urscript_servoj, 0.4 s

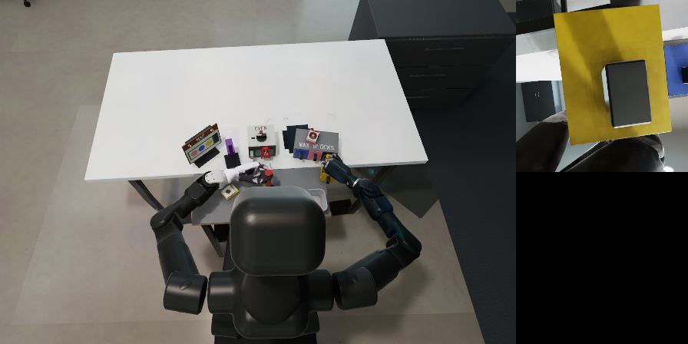R joints -30 -50 39 15 -108 3 -31, 540 -281 77, 94 -6 -34, 11 99 12, 43, tips 1 88 169, 0 149 180, -12 94 122, -29 102 125, -46 106 121. L joints -48 28 -54 21 -49 -4 -27, 426 -13 134, -59 -81 -2, 81 -59 1, 22, tips -2 107 157, -2 155 162, 11 110 106, 31 106 108, 49 108 108. Camera -92 20 1174, 46 0 -89, -2 -100 -1
servoj([-0.5285, -0.8674, 0.6782, 0.2640, -1.8809, 0.0487, -0.5466]) # right
rq_move(136) # right
set_thumb([0.001, 0.088, 0.169]) # right
set_index([0.000, 0.149, 0.180]) # right
set_middle([-0.012, 0.094, 0.122]) # right
set_ring([-0.029, 0.102, 0.125]) # right
set_little([-0.046, 0.106, 0.121]) # right
servoj([-0.8309, 0.4956, -0.9508, 0.3619, -0.8496, -0.0641, -0.4794]) # left
rq_move(193) # left
set_thumb([-0.002, 0.107, 0.157]) # left
set_index([-0.002, 0.155, 0.162]) # left
set_middle([0.011, 0.110, 0.106]) # left
set_ring([0.031, 0.106, 0.108]) # left
set_little([0.049, 0.108, 0.108]) # left

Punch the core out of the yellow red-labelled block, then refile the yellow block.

servoj([-0.5313, -0.8868, 0.6849, 0.2406, -1.8654, -0.0130, -0.5162]) # right
rq_move(255) # right
rq_move(255) # left
set_index([-0.002, 0.155, 0.161]) # left
